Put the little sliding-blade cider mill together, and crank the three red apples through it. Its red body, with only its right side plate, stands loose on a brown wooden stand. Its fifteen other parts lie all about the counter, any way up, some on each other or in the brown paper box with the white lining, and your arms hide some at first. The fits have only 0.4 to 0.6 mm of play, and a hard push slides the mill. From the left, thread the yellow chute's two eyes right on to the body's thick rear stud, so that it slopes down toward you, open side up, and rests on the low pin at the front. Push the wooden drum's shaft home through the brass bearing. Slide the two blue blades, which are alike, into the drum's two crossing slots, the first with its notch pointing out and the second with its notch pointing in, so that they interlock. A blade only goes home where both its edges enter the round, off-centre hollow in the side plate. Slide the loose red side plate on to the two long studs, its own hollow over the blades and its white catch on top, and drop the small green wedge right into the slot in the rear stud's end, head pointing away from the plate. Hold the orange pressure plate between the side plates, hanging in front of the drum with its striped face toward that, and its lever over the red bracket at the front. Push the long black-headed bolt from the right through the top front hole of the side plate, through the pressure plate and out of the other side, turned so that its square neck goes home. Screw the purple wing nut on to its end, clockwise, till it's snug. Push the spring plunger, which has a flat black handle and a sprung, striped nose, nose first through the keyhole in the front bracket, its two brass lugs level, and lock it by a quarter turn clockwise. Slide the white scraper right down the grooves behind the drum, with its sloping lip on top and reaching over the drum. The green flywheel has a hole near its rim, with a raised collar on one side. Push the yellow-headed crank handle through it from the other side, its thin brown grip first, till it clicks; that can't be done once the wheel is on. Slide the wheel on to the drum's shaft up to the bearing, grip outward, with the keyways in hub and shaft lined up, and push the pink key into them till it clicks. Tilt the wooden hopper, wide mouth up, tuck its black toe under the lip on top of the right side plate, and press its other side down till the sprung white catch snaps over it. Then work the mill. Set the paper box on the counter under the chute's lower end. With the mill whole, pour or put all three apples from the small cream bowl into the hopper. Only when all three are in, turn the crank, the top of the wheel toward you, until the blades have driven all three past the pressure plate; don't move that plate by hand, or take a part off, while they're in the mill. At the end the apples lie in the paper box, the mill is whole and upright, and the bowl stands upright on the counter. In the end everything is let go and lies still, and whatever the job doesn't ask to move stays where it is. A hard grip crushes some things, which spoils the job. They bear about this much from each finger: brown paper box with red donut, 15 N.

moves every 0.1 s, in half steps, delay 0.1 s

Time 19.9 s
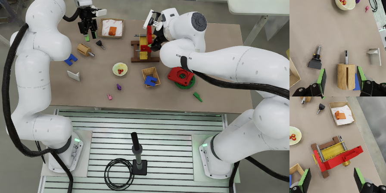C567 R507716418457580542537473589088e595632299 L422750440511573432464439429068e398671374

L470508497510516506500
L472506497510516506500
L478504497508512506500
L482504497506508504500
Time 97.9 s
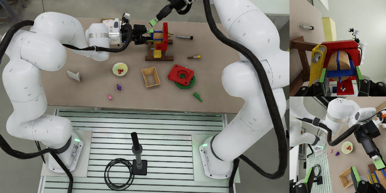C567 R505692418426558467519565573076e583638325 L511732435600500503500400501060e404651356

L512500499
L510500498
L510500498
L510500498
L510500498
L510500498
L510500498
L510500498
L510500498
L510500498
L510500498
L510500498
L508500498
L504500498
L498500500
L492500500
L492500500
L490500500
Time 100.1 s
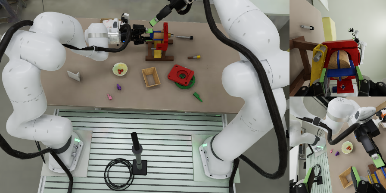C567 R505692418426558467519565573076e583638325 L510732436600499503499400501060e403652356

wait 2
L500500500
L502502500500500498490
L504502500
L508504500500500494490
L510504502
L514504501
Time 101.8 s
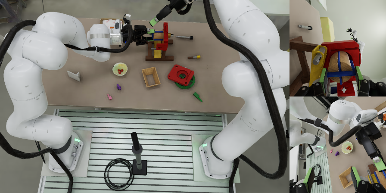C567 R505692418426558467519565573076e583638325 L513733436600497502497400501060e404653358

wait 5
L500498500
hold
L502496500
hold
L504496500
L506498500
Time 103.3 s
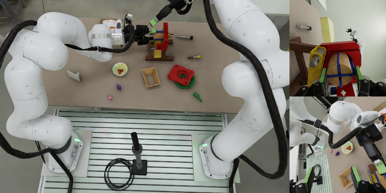C567 R505692418426558467519565573076e583638325 L515732436600497503497400502060e405653358

L504500500
hold
hold
hold
R496506500498504498500 L502500500500500500514
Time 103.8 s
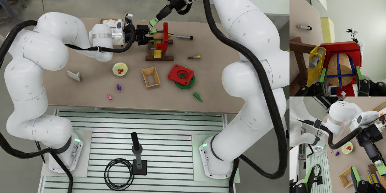C567 R505692418426558467519565573076e583638325 L516732436600497503497400502060e405653357

R492512502498508494500 L502500500500500500510
R484524503497516486500 L502500500500500500510
R480530501495524480500 L500504500
R486532493495528478500 L496508500
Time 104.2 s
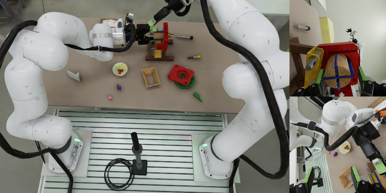C567 R503695419427562472530566569076e583638323 L516731436600497503497400502070e405653357

R495532488493528478500 L496508500
R507528484493528478500 L488508499
R511528481495528476500 L480508499
R519526475495528476500 L462510498
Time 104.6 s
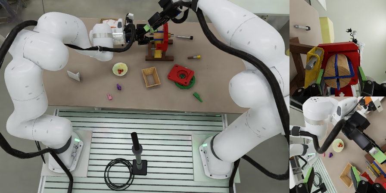C567 R503701417433573483553562557076e586635316 L516731436600497503497400502070e405653357

R523524471495530476500 L450506498
R533524470493530476500 L468494496
R535524468493528476500 L488490497
R538522466493528478500 L502494496
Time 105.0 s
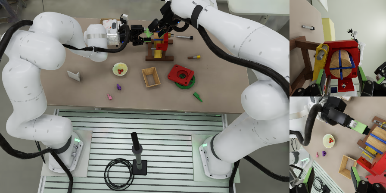C567 R508706411444583492574554541076e591633308 L509733436600498503498400502070e403652357

R542524466495528478500 L500496500
R546526464495528476500 L496494500
R548528466495530476500 L498494500
R549530468495530476500 L498496500
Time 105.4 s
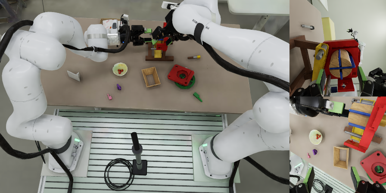C567 R518712403460591499590540518076e597632299 L509733435600498503498400502070e403652356

R551532468495528476500
R549534470493528476500
R549538472493528476500
R547544476493528476500
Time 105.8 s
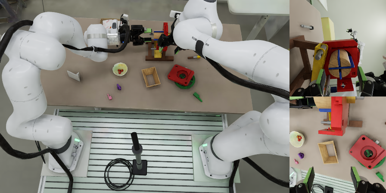C567 R528719397476597501597524497076e599632293 L509732435600497503497400502070e403652356

R545546478495528476500
R541552484493528476500
R539556488493530476500
R530564499493528476500
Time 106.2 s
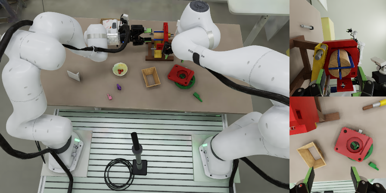C567 R535728393490600500597509478076e598632292 L509732435600497503497400502070e403652356

R524568503495526478500
R512544505497516486500
R510538510497514488500
R508536510497516488500
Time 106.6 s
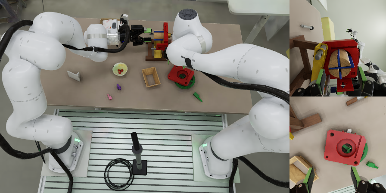C567 R539740393503600497593496462076e592632298 L509732435600497503497400502070e403652356

R506546510495514488500
R503536512498512490500
R504516508500506494500
R502514506498504496500
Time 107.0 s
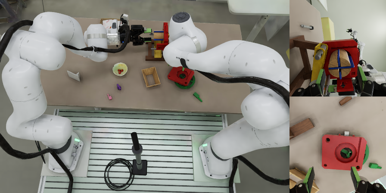C567 R540748394510599494588489454076e589633304 L509732435600497503497400502070e403652356

R502516504498506496500
R502518506498506496500
R500514506500504496500
R500512506500504496500
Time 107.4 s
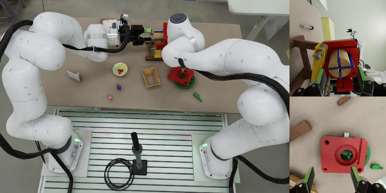C567 R541751395512599492586486451076e587633307 L509732435600497503497400502070e403652356

R502516508500504496500
R500516508498504496500
R500510506
hold
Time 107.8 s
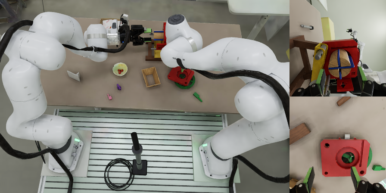C567 R541754396514599491585484449076e586634309 L509732435600497503497400502070e403652356

hold
hold
hold
hold
hold
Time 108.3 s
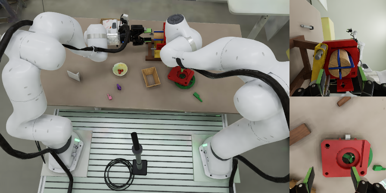C567 R541754396514599491585483449076e585634310 L509732435600497503497400502070e403652356

hold
R502508500
R504518498
R504532498
R504536500
R502532500500502500500
R502520500
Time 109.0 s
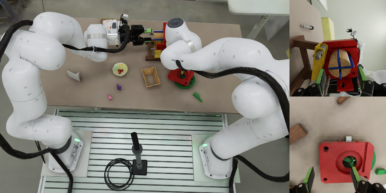C567 R542760395515598491584483449076e584634312 L509732435600497503497400502070e403652356

R500516500
R502516500
R502518500
R502518500
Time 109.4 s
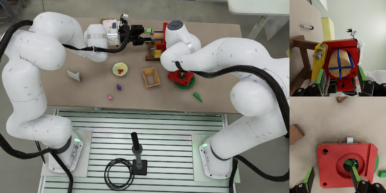C567 R542763395515598490584483449076e584635313 L509732435600497503497400502070e403652356

R500512500
R500510500
R502510502
R502510502
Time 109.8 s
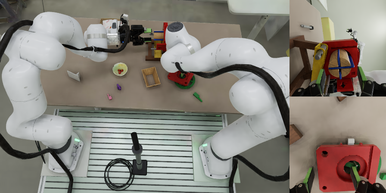C567 R542765395515598490584483449076e583635314 L509732435600497503497400502070e403652356

R500506502
hold
hold
hold
R500500500500500500460
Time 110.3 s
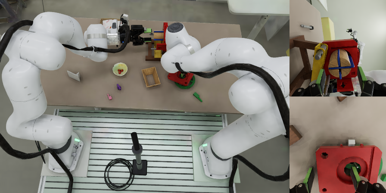C567 R543766395515598490584483449076e583635315 L509732435600497503497400502070e403652356

R500500500500500500460
R500500500500500500460
R500500500500500500460
R500500500500500500460
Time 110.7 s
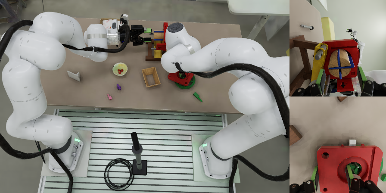C567 R543766395514598491584483449057e583635315 L509732435600497503497400502070e403652356

R500500500500500500460
R500500500500500500460
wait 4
R500496500
R500490500
R500468500
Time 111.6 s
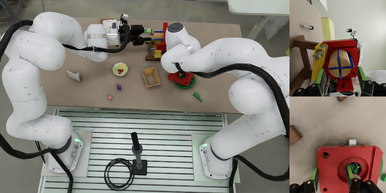C567 R543765395514599491584483449057e584635314 L509732435600497503497400502070e403652356

R500448498
R500444498
R500452496
R500478498
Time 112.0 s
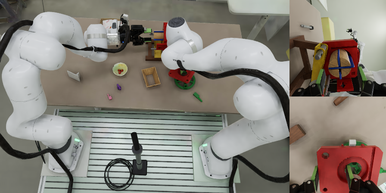C567 R543756395515599491584483448057e585634310 L509732435600497503497400502070e403652356

R498492498
hold
hold
hold
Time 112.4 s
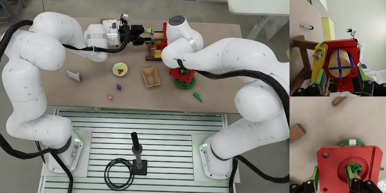C567 R543755395515598491584483448057e586634309 L509732435600497503497400502070e403652356

hold
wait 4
R502486498502498504490 L486494497504500500500
R504472496506496508490 L474488495508502498500
R508438490513490517490 L445468491514504491500
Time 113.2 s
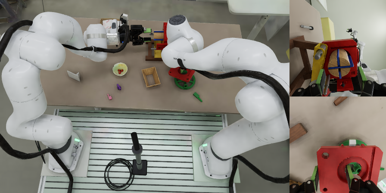C567 R542752395512599493585486450057e589633304 L507731435600497502497400499070e401650355

R509418486515486525490 L427454487518504489500
R506408492517486529490 L421436488519504487495
R500414502517484529490 L431424485520504489495
R491424514519484529490 L446416493522506489489
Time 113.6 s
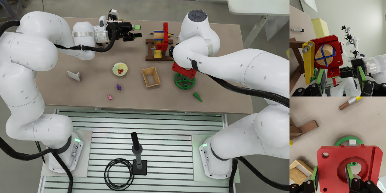C567 R543735394495600504590506458057e597632290 L494720433599489499489401487067e397647351

R487424519517484529490 L450414496522506489493
R483426527517484529490 L466422508523506485489
R478430533517484531490 L481436515527506485495
R474440537517486529490 L511470520523506487495
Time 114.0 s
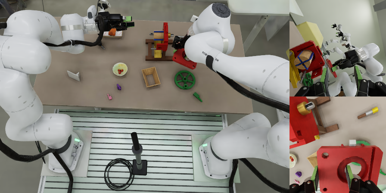C567 R540719399473595516591530471057e604634282 L485703433598480492479407471056e394644347

R472446535515486527490 L527494523518506489500
R477462525511490520490 L527506517512502491500
R475464529511490520490 L522500509506500496500
R468460538515488521490 L518494501
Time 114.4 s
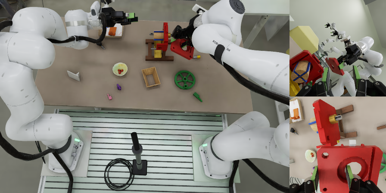C567 R535708406455586523586549484057e609634283 L489701437596475487472413461053e395648353

R470464535511490520490 L520494499
R472468533511490520490 L512500503
R464464536513486521490 L498500504
R466468534511490520490 L496500504
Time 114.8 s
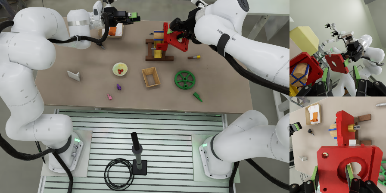C567 R529701413442577526579561495057e610634287 L491700437596475487472413460053e395648353

R464474536511490520490
R456468536515488523490
R461470530513490521490
R459476532511490520490
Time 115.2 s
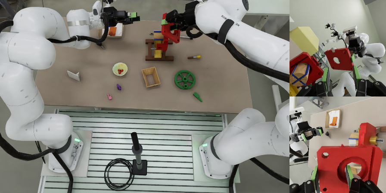C567 R521694419429565527569572507057e610633294 L491700437596475487472413460053e395648353

R449472532513488521490
R455476530511490520490
R455480526511490520490
R447474521515488523490
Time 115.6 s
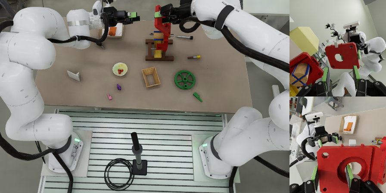C567 R511688425418551526556580520057e606633302 L491700437596475487472413460053e395648353

R453478520513490519490
R457488516509492516490
R460486508509492516490
R462484510509492516490
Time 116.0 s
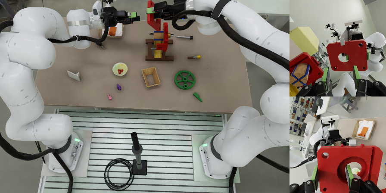C567 R502684428410537524543585531057e602633307 L491700437596475487472413460053e395648353

R470494507507494512490
R480492505504496508490
R486494503504498508490
R484494503504498506490
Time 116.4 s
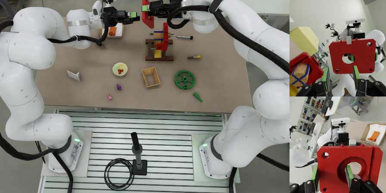C567 R497682429407531522537586535057e598633309 L491700437596475487472413460053e395648353

R482498503502496506490
R484498503502496504490
R486496503502498506490
R488496503502498506490
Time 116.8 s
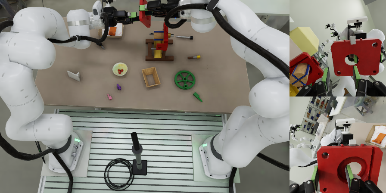C567 R494681429406527521533586538057e596633310 L491700437596475487472413460053e395648353

R488498501
R496500502
hold
hold
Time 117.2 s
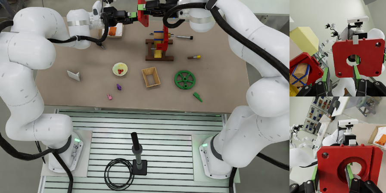C567 R492681429405525520531587540057e595633311 L491700437596475487472413460053e395648353

hold
L506500500500502498500
L512498501
L522494501502504498500
L524492499
L522494497
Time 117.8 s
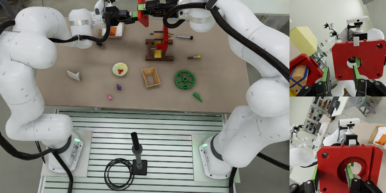C567 R492681429405525520531587539057e595633311 L494699437595474485470413460053e396649354

L516496497
L512496497
L514496497
L514496497
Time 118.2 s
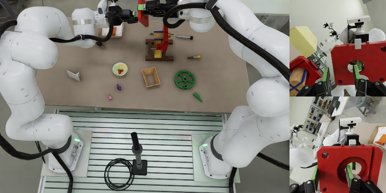C567 R492681429405525520531587539057e595633311 L498698437595474485470413460053e397649354

L512496497
L510496498
L506498498
hold
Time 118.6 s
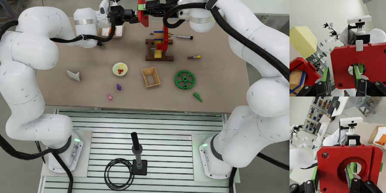C567 R492681429405525520531587539057e595633311 L500698436595474485470413460053e398649354

L500500500500500498460
L498500500500500498460
L498500500500500500460
L500500500502500500460
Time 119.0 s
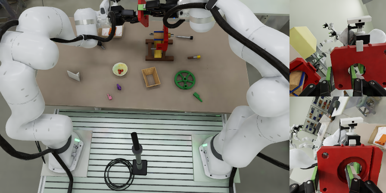C567 R492681429405525520531587539057e595633311 L500697436595473485469413461037e398649354

L500500500502500500464
L500502500500500500464
L500500500500500500464
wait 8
R500500500502500500516
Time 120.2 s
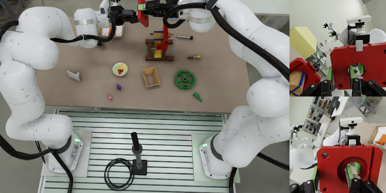C567 R492681429405525520531587539057e595633311 L500697436595473485469414460036e398649354

R500500500502500500516
R500500500500500500516
R500500500500500500509
hold
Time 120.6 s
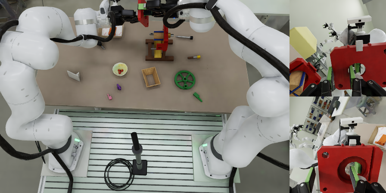C567 R492681429405525520531586540073e595633311 L500697436595473485469414460036e398649354

hold
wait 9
R506500500
R510498498
R532494493
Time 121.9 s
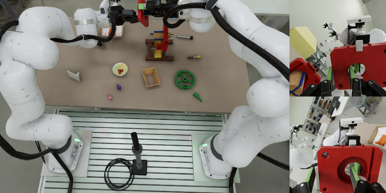C567 R493681430405525520531586540073e596633310 L500697436595473485469414460036e398649354

R549490488500500498500
R568502491504504490500 L498506502504500502490
R568518493507508482500 L496510502510498502490
R556542489511510475500 L494520506520496503490
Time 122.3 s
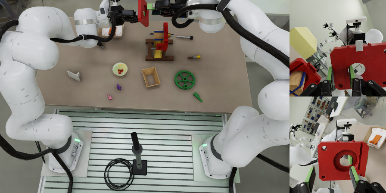C567 R504681429407528523536584541073e603633307 L500698436595474485470414458036e398649354

R547552486513510475500 L494528508526494503490
R533542488509508482500 L496524508518496503490
R529542487507508484500 L496522506518496503490
R533548484509508482500 L496526506524496505490
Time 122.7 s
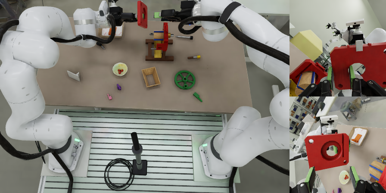C567 R512690427414540531551574545073e609633302 L499702438596477485473421445036e397650356

R535558480509508480500 L496528506522496505490
R533552478509508482500 L496528506522496503490
R535554480509508482500 L498528506524494503490
R533560476509508482500 L498528506522494505490
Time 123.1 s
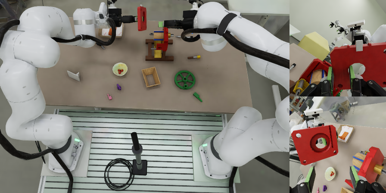C567 R520703423423550540564561546073e612634298 L498707439597482486477433430036e398651357

R535558476509506482500 L498530506522494505490
R535556478509508484500 L498532504524494505490
R535556480507508484500 L498532502524496503490
R533550482507506486500 L498536504528494505490
